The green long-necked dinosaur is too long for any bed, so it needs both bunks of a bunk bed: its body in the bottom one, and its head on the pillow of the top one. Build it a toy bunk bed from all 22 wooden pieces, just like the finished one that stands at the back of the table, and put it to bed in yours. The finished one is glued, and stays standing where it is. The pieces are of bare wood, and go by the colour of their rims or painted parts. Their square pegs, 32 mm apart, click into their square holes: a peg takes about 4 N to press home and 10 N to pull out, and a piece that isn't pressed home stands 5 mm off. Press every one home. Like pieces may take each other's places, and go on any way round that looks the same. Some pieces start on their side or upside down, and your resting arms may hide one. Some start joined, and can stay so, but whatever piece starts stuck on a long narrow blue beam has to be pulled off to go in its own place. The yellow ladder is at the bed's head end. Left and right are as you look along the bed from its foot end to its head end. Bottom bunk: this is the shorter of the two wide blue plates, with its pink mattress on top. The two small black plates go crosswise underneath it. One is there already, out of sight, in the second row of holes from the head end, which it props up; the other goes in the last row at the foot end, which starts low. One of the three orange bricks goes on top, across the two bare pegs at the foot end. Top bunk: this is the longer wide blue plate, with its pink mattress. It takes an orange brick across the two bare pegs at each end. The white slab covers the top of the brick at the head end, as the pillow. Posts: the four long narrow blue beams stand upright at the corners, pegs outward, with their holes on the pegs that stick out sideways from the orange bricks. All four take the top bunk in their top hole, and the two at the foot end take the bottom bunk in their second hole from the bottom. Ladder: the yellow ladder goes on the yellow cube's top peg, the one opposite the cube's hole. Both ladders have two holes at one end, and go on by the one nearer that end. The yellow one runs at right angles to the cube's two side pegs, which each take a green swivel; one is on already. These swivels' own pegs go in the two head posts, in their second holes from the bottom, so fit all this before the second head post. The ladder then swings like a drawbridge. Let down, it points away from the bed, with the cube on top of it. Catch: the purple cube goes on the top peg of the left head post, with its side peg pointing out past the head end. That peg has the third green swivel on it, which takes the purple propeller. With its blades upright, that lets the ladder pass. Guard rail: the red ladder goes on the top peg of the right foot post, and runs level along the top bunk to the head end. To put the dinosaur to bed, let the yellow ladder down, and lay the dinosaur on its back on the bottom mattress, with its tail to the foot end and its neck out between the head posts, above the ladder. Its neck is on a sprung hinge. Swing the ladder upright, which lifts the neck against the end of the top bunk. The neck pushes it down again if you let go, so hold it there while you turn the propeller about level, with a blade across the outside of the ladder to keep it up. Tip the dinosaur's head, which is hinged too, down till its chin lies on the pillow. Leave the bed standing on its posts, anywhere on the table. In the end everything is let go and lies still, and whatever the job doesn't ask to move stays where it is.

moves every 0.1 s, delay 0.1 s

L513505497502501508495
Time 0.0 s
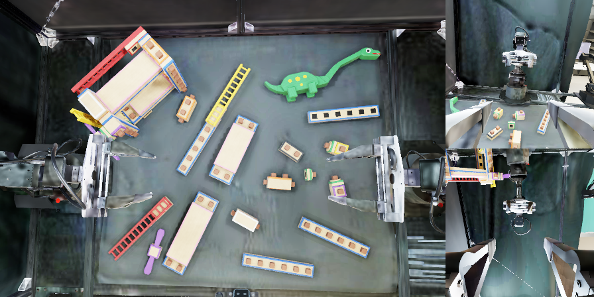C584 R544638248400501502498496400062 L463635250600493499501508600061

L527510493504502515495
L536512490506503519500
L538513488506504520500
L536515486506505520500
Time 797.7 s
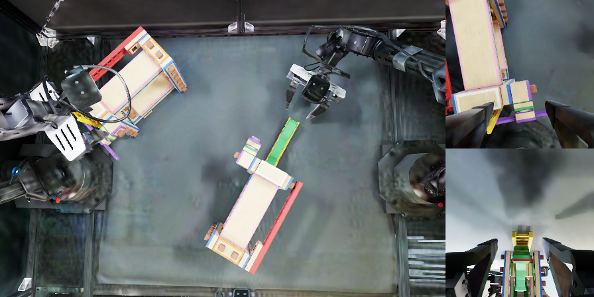C584 R543705294462570439586502449056 L428651278526595518446499584056

R495511485
R496510486
R498507488
R498507489
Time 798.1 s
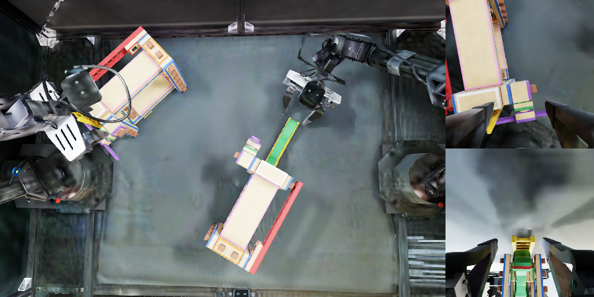C584 R541708291462570439586502449056 L428651278526595518446499584056

R498507489
R497508488
R497508488
R498507489
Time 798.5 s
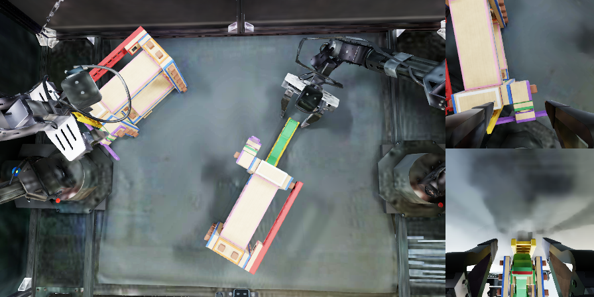C584 R540710289462570439586502449056 L428651278526595518446499584056

R500504492
R501502493
R501502493
R501502493
R501502493
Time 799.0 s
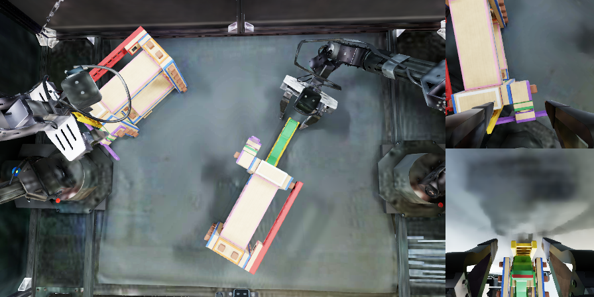C584 R540710288462569439586502449056 L428651278526595518446499584056

R501502495500500499460
R500501497500500499460
R500500499500500499460
R500499499500500500470
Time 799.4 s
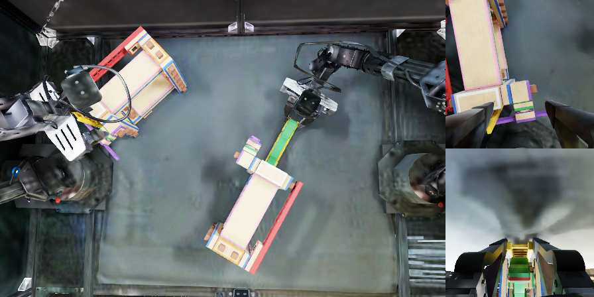C584 R540711287463570439586501449031 L428651278526595518446499584056

R500499499500500500470
R500499499500500500470
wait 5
R501491502503500498507
R502483504506500496500
R502471503510499495500
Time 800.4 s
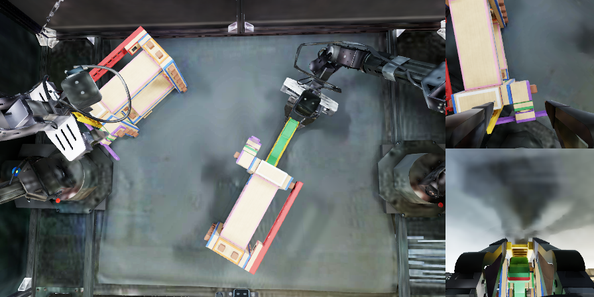C584 R541710287464571440586500448031 L428651278526595518446499584056

R501463503512499495500
R499456500513499494500
R496452498514499493500
R492449492516499492500
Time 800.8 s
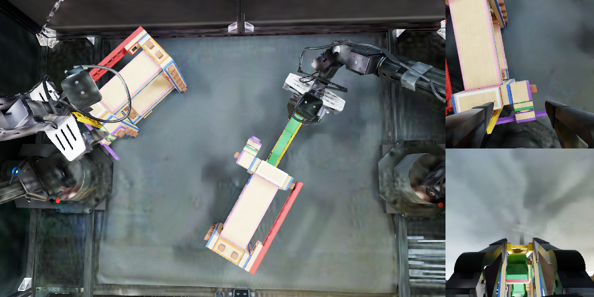C584 R541695287471583452585499448031 L428651278526595518446499584056

R489447488517499492500
R486448482517498493500
R483451478516498493500
R481456475516498493500
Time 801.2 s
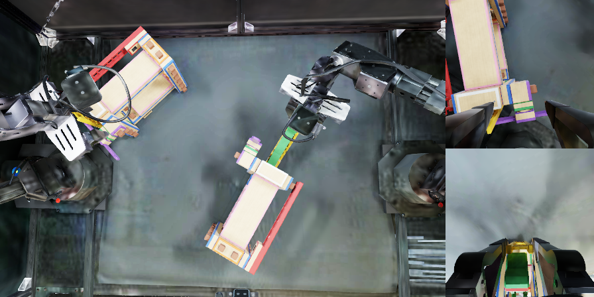C584 R539681282480592467585500448031 L428651278526595518446499584056

R479460472516498493500
R479467471515497493500
R478471470514497494500
R480478473511498495500
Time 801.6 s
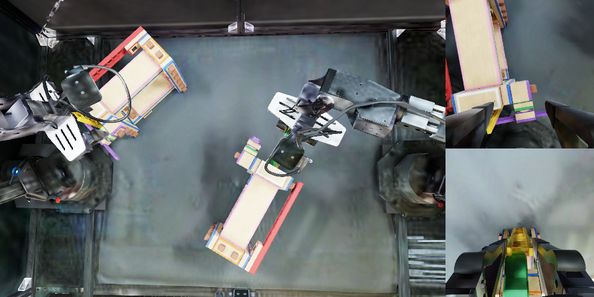C584 R533667270491599486586501448031 L428651278526595518446499584056

R482485479509498496500
R485489486507499497500
R487492489506499497500
R488494491505499498500
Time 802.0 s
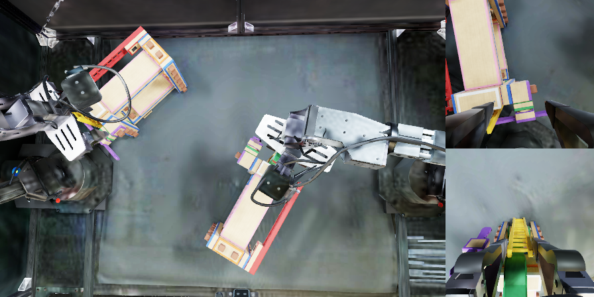C584 R529663263497600496586501449031 L428651278526595518446499584056

R489495493504499499500
R490496494
R490496495502499500500
R490496494502499500500
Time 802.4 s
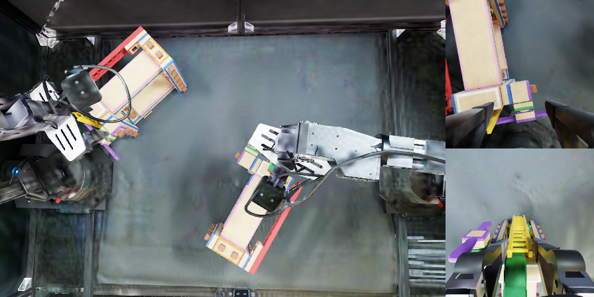C584 R527662261499600499586501450031 L428651278526595518446499584056

R489497493503499500500
R490496494
R491497496
R492497497
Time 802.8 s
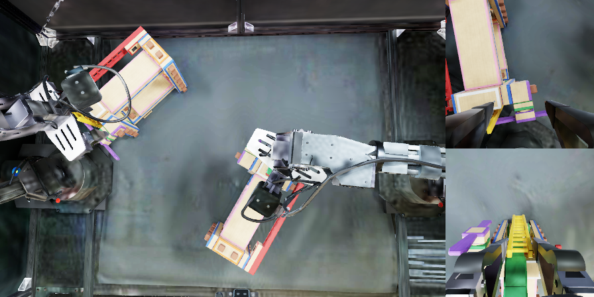C584 R527661260501600502586500449031 L428651278526595518446499584056

R492498497
R492498497
R492498497
R493498497
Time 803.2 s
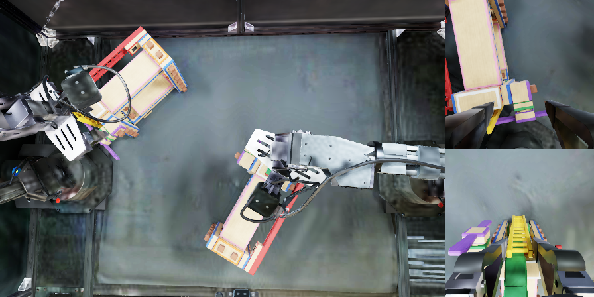C584 R526661260501600502586500449031 L428651278526595518446499584056

R495498497
R497499499
R498499499
hold
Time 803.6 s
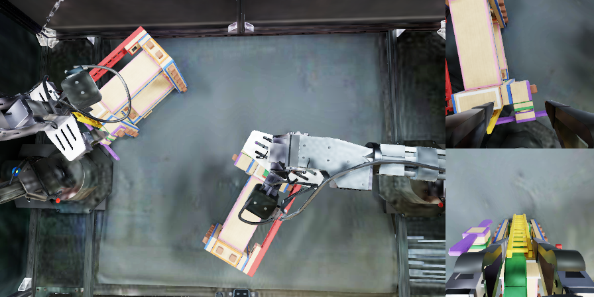C584 R525661259499600502587502450031 L428651278526595518446499584056

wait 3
R499500498
R498500496
R498500496
R499500497
hold
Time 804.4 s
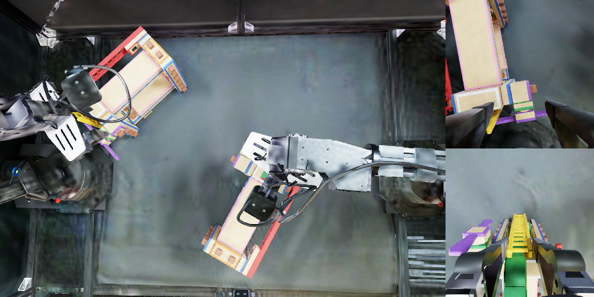C584 R524661258499600502587502451031 L428651278526595518446499584056

hold
hold
L515498497499505498470
L530496495498511495470
L531495495498512494481
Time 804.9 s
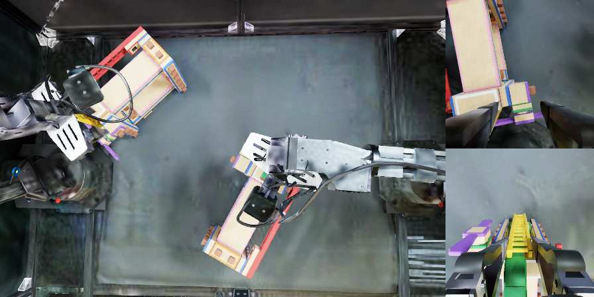C584 R524661258499600502587502450031 L430651278527595516448500586037

L534493493498513493500
L538492492498513493500
L537493492498513493500
L538493491498514492500
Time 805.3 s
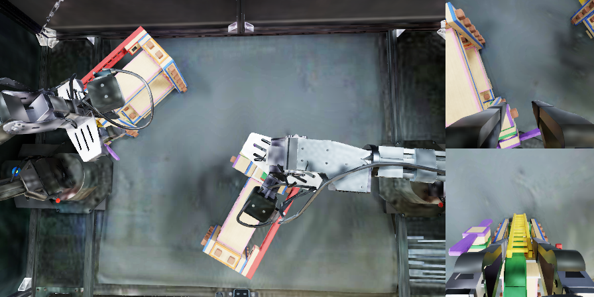C584 R524661258499600502587502450031 L443650276536593508464506593027

L539492491498515491500
L537492491498513492500
L538492490498513492500
L540492488498515491500
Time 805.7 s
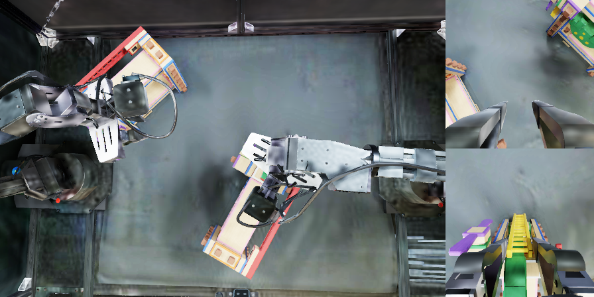C584 R524661258499600502587502450031 L456649274544590499480511597027

L535493489499513491500
L536493490499514491500
L539492490499515490500
L533493491499513491500
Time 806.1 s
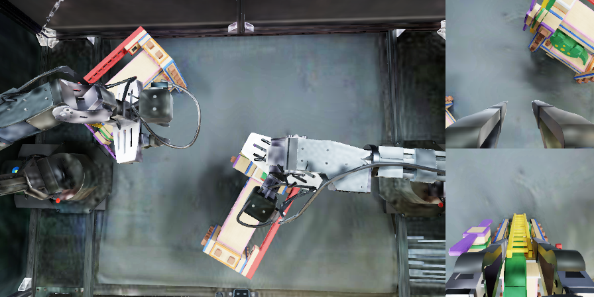C584 R524661258499600502587502450031 L469649271550586489499513599027

L533494491499513490500
L537493491500515488500
L529494493500512490500
L529494495500513489500
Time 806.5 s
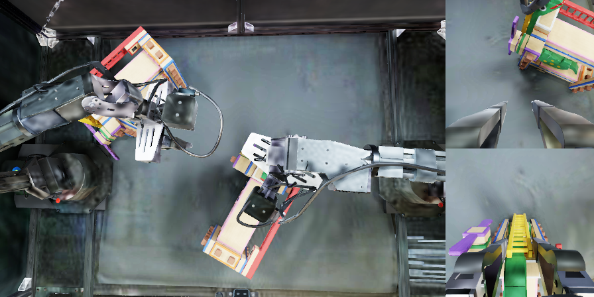C584 R524661258499600502587502450031 L478650270555581481515513598027

L534494496501515487500
L540495498502516485500
L541495501502516484500
L538498502502513485500
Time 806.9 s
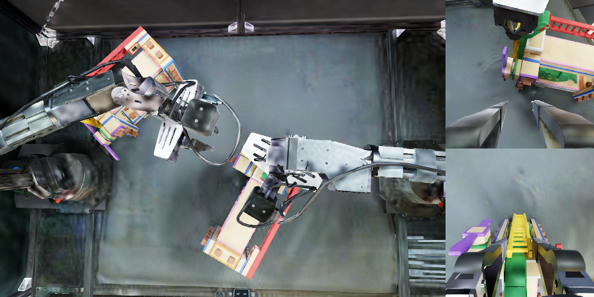C584 R524661258499600502587502450031 L492652268560574469539507592027

L534498503501509486500
L528498503501506488500
L517494502500504492500
L512495500500501495500
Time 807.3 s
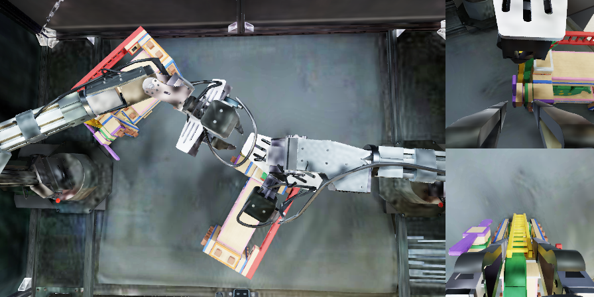C584 R524661258499600502587502450031 L502655269564567463549501587027

L510495497500500496500
L510496496500500496500
L509495494500501496500
L507493494500501496500
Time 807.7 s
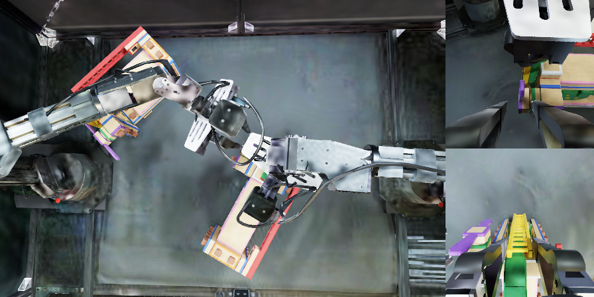C584 R524661258499600502587502450031 L505658270565567464548501588027

L507492494501500496500
L506493494501500497500
L506493493500500497500
L506495494
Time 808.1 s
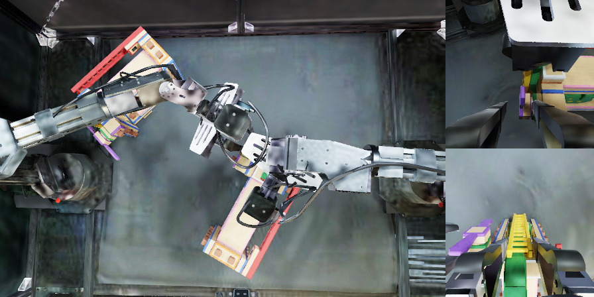C584 R524661258499600502587502450031 L507660268565566464549500587027

L504492496
L502490496500500497500
L501488497500501497500
L501487497500501497500
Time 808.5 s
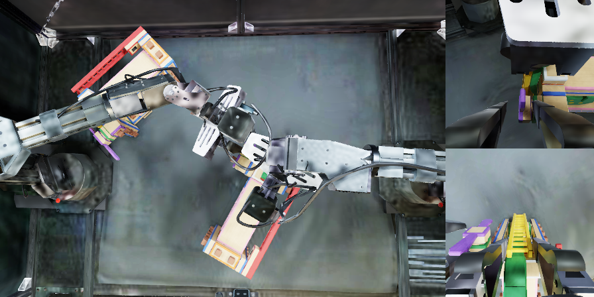C584 R524661258499600502587502450031 L508661268565567464548500588027

L501487497500501497500
L500488497500500497500
L500489497500500497479
L499490498501500497479
